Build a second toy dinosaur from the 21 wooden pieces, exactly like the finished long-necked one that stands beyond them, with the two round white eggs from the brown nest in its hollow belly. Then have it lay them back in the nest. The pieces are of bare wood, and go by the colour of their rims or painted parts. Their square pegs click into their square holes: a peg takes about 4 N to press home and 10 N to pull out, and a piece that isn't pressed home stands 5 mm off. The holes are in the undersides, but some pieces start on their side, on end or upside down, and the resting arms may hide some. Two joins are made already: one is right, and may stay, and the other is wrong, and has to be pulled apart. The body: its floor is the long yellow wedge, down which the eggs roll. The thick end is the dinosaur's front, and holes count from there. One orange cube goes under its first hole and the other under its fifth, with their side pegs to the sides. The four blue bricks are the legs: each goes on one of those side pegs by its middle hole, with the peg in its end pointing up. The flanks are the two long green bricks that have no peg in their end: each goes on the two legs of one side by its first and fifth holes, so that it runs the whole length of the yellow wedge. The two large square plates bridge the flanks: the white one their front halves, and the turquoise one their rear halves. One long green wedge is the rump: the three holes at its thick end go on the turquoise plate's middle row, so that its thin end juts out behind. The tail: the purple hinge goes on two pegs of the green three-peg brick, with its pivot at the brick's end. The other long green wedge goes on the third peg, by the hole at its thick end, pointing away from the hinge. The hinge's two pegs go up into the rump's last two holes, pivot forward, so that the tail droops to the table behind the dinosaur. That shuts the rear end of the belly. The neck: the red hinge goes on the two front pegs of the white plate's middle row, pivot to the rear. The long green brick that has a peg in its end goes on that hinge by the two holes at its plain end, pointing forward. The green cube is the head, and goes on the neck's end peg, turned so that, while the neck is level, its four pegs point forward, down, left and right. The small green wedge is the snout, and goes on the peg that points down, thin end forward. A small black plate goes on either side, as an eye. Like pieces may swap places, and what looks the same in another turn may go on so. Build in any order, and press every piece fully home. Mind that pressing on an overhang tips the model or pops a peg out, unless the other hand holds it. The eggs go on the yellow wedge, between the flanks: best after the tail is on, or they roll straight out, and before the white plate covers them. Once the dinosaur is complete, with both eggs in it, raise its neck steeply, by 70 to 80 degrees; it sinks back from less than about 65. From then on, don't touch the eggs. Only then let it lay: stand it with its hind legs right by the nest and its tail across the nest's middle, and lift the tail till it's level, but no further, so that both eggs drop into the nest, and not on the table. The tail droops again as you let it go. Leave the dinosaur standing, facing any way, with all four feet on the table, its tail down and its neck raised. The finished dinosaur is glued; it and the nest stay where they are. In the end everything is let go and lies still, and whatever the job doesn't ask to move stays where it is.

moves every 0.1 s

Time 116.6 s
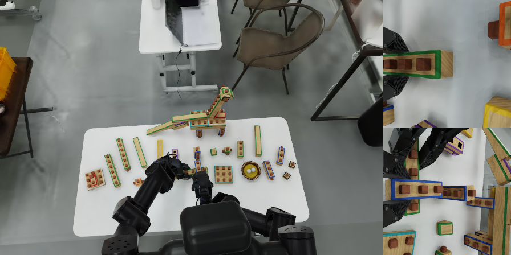C562 R509851365491566574599498513032e580764281 L497861367550586508484500599031e448757293

R495490507 L492509492
R495490507 L492509492
R494490507 L492509492
R494491507 L492509492
R495491507502500502490 L492509492
R495491507 L492509492
R494490507 L492509492
R494489508503499503490 L492509492
R495488510505498503490 L492509492
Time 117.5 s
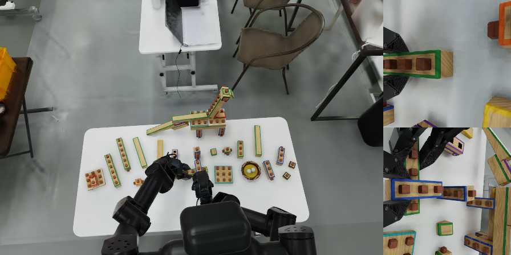C562 R509851365490566574599499514031e580764282 L497861367550586508484500599031e448757293

R495488510506497503490 L492509492
R495487510506497503490 L492509492
R495488510506497502490 L492509492
R495488509506497500490 L492509491
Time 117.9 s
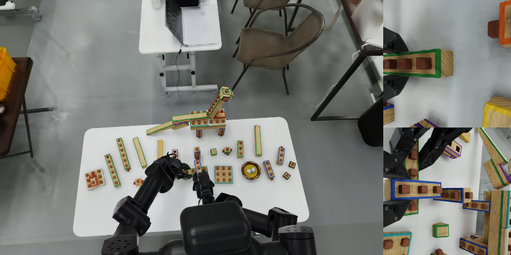C562 R509851365487564576598499518031e582764281 L497861368550586508484500599032e448757293

R495489508504498503490 L492509491
R495490508501500507490 L492509491
R496490507501501505490 L493510490
R496490507503501501490 L493509491
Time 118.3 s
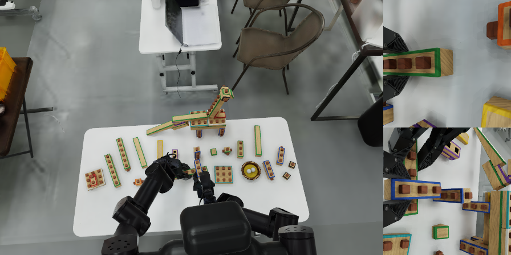C562 R509851366485563576598501519031e582764281 L497861367550586508484500599032e448757293

R496490507503500500490 L493509492
R495490507 L493509492
R495490508 L493509492
R495490508 L493508492
R495490507 L493508492
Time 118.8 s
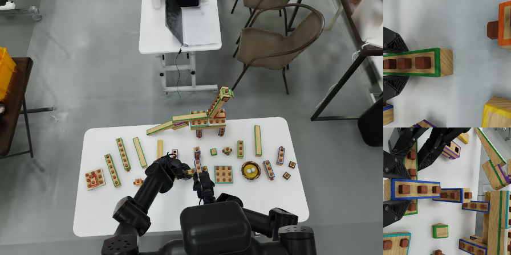C562 R509851366485563576598500519031e582764281 L497861367550586508484500599032e448757294

R495490507 L493508492
R495490507 L493508492
R495490507 L493508492
R494489508504501502490 L493509492
R494488508504501502490 L493509491
R493489507504502502490 L492509491
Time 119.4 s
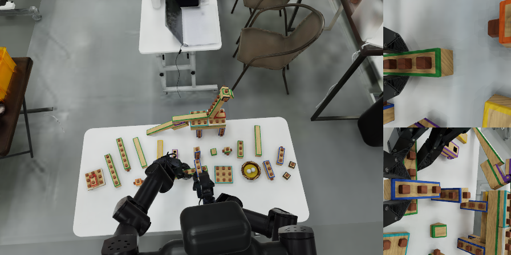C562 R509850366486562578598500518031e581764281 L497861368550586508484500599032e448756294

R493489507505502503490 L493509490
R493490507503502503490 L493510489
R494490506501502502490 L493510489
R494491506503502503490 L494510489
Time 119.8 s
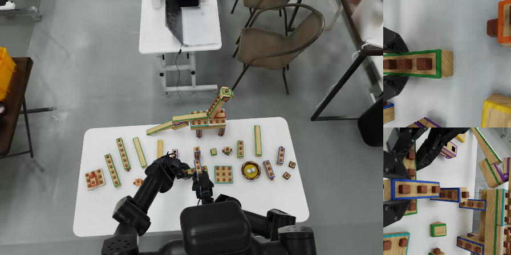C562 R509850366488560579599500516031e580764280 L497861368549587508484500599032e448756294

R494492507507500503490 L494510490
R495492506505500503490 L494510489
R495492506500500502490 L494509488
R495491506 L494509488
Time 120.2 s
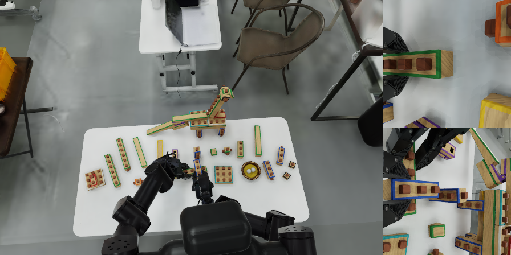C562 R508850366487558580599500516032e579765279 L496861368549587508484500599032e448756294

R496491507 L495509489
R497491507 L496509490
R496491507 L496509490
R496492507 L496509490
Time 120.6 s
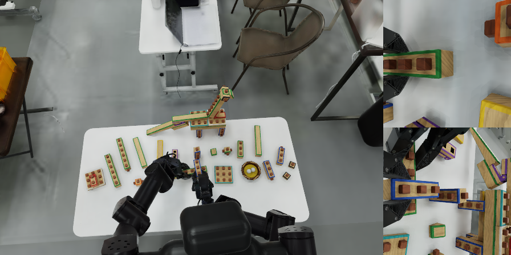C562 R508850366487559580599500516031e579765280 L496861368549587508484500599032e448757294

R496492507 L495509490
R496491507 L495509490
R496491507 L495509490
R496492506503501501490 L495509490
R496492506504501500490 L495509490
R495492506505500499490 L495509489
R495492505505500499490 L495509489
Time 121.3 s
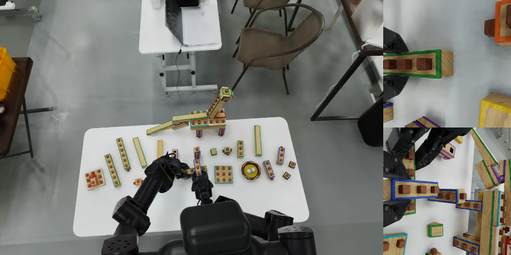C562 R508849366488557581599497516031e578765280 L496861368549587508484500599032e448756294

R495493505506500498490 L496509489
R495494504506500496490 L496510489
R496494504503500502490 L496510488
R497494504500500508490 L496510488
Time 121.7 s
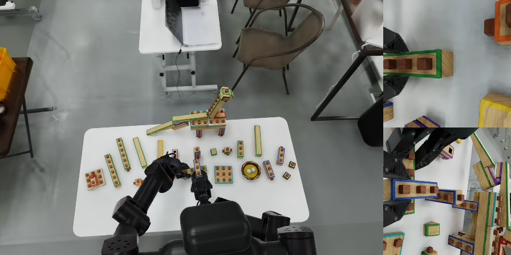C562 R508849366489554584599495516031e576765279 L496861368549587509484500599032e448756294

R497494504500500505490 L496509488
R497494504501501500490 L496509488
R496494504 L496509488
R496494504 L496509488
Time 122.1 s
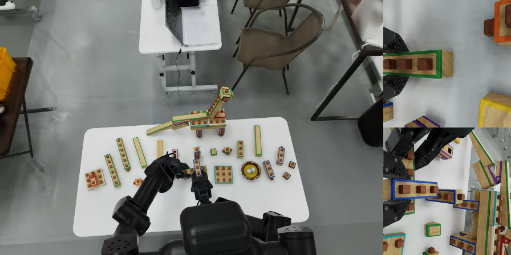C562 R508849366489554583599496515031e576765279 L496861368549587508484500599032e448756294

R497494505 L496510489
R497494505 L496510489
R497494505 L496509489
R497494505 L496509489
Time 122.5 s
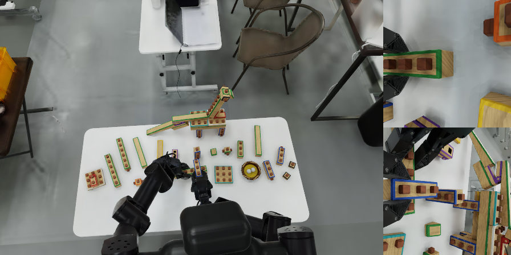C562 R508849366489554583599496516031e577765279 L496861368549587508484500599031e448756294

R497494505 L496509489
R497494505 L496509489
R498499503496500501490 L498507491498500501490
R500502501492500501490 L499505493
R500502501494500501490 L500505493499500500490
R502503500495500500490 L501503495
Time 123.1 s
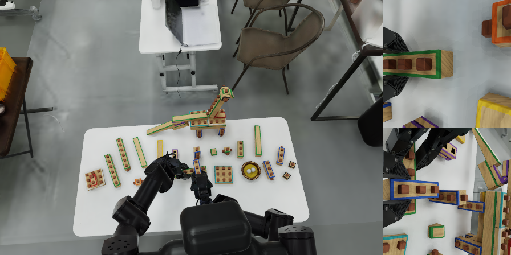C562 R507850366489560579599498516031e579764281 L495861368549587508484500599032e448756294

R503506498493500500490 L502502496
R503507497492500500490 L503500497
R505508497492500500490 L504499499500501499490
R505510495492500500490 L505497501
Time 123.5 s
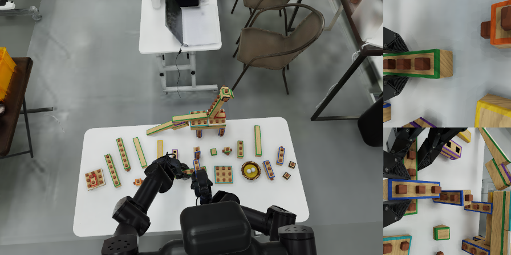C562 R507851366488567573599500516031e580763283 L495861368549587508484500599031e448756294

R505509496494500500490 L505498501
R505509495497500499490 L505498500
R505508495 L505498500
R505508494 L505498499
R505508494 L505498499
R505508494 L505498499
R505508494 L505498499
R505508494 L505498499
R505508494 L505498499
R505509493498500499514 L503500498
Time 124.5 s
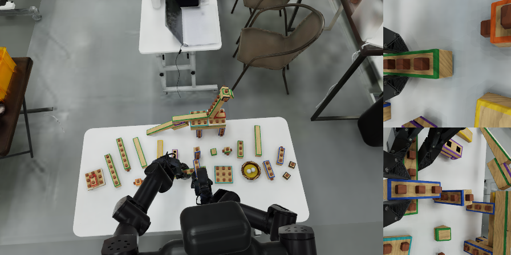C562 R507851366488569572599501516032e581763284 L495861368549587508484500599031e448756294

R505510492497500499513 L500503496500500500490
R505502493495500498511 L498505494
R504495494493500498505 L494506495499499501490
R504493499495500499500 L493506495
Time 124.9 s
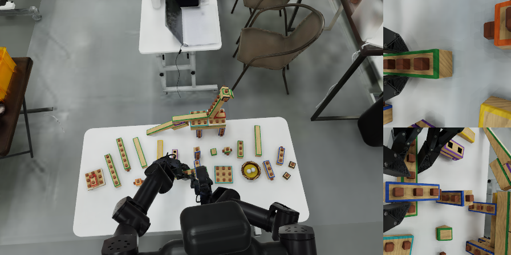C562 R507848366488572568599501516042e582762285 L496861367550586508484500599031e448757293

R505500500490500497500 L491509493498499502490
R505507499484500496500 L488511492497499503490
R502501505490500498500 L488511492497499503490
R502501505489500498500 L487513490497499504490
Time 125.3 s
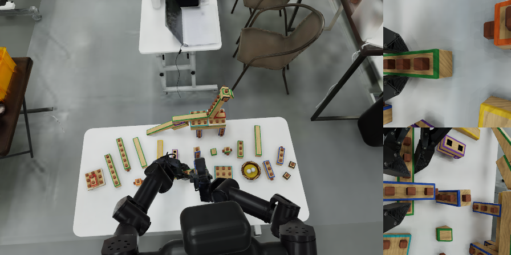C562 R507847368490580559599501517043e582760290 L496861367550586507484501599031e448756294

R503508498483499496500 L485515489497498504490
R502502506483500496500 L485514489497498504490
R502501507483500497500 L485514489498498504490
R502501505485500497500 L485514489498498504490
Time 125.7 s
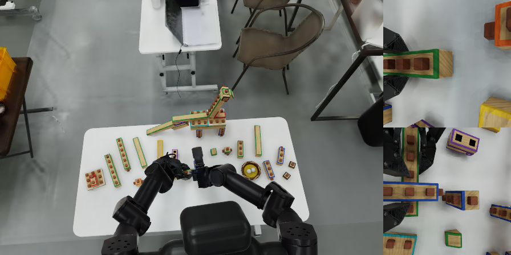C562 R507849368494593536598500518043e575755301 L496861367550586508484501599031e448756294

R502501504487500497500 L485514489497499504490
R501503500492500498500 L485514489497499504490
R502503498497500499500 L485514489497499504490
R503505493 L485514489498499504490
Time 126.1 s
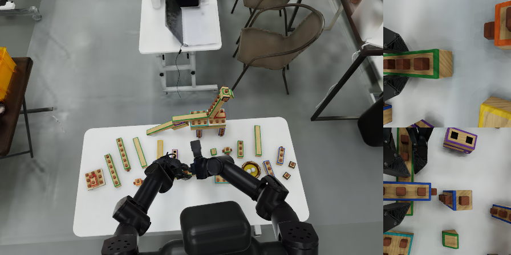C562 R507848371496596529598499518043e570751306 L496861367550586507484501599031e448756294

R503506492 L485514489498499504490
R504507492 L485514489497499504490
R504507492 L485514489497499504490
R504507492 L485514489497498504490
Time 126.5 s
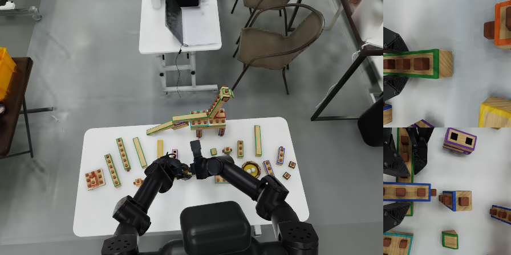C562 R507847371495596529598499518043e570751306 L496861367550587507484501599031e448756294

R504507492 L485514489498498504490
R503505493 L486514489498499504490
R502504496 L485514489497499503490
R502502498 L485514489497499503490
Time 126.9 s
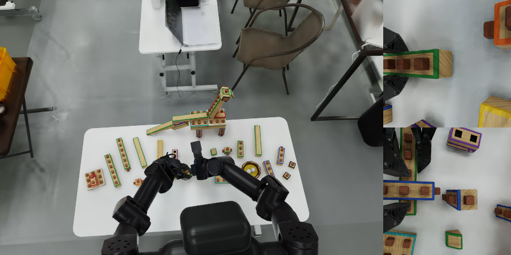C562 R507849369496596527598499518043e570752305 L496861367550586507484501599031e448756294

R501501498 L485514489497498504490
L486514489497498504490
R501501498 L486514489497498504490
R501502498 L485514489498499504490
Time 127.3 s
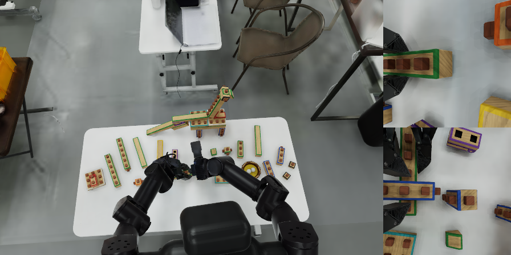C562 R507849369496596527598499518043e570752305 L496861367550586507484501599031e448756294

R501502498 L485514489498499504490
L486514489497498504490
L486514489497498504490
L485514489497499504490
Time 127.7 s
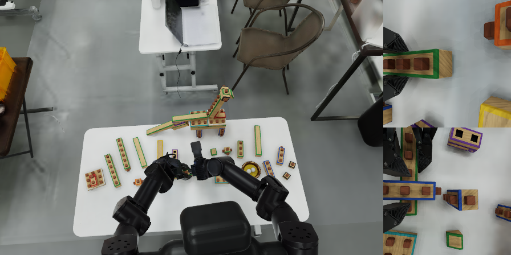C562 R508849369496596527598499518043e570752305 L496861367550586507484501599031e448756294

L485514489497499504490
L485514489498499504490
L485514489498498504490
L486514489497498504490
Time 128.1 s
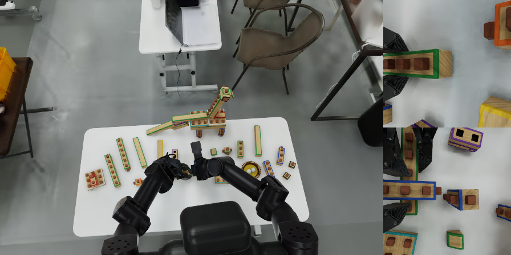C562 R508849369496596527598499518043e570752305 L496861367550586508484500599031e448757294

L486514489497499504490
L485514489497499504490
L485514489498499504490
L485514489498499504490
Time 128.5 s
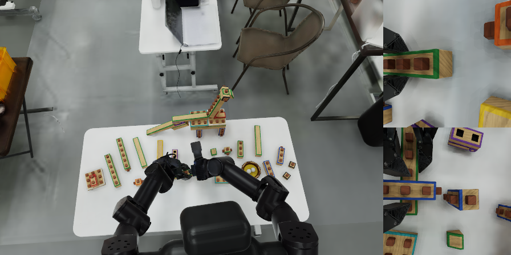C562 R508849369496596527598499518043e570752305 L496861367550587507484501599031e448756294

R500501502500501501500 L484516487497498504490
R499502504 L483518485496498504490
R499502505502501501500 L483519483496498504490
R498501506 L483519483496498505490
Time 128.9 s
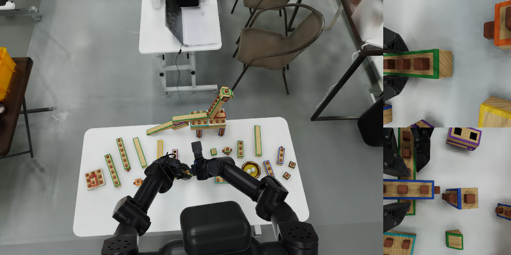C562 R508850370495596528599500517043e570752305 L496861367550586507484501599031e448756294

R498502504502501501500 L483519483496498505490
R499502503501501501460 L483519484496499505490
R499500501500500501460e501497503 L483519483496499504490
R499499501500500500467 L483519483496498504490
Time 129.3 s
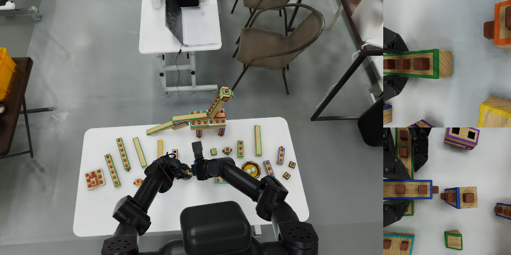C562 R508851370495596529599500516031e570752305 L496861367550586507484501599031e448756294

R500500500 L500500500500500500490
hold
L498501498
R500500500500500500514 L498500498
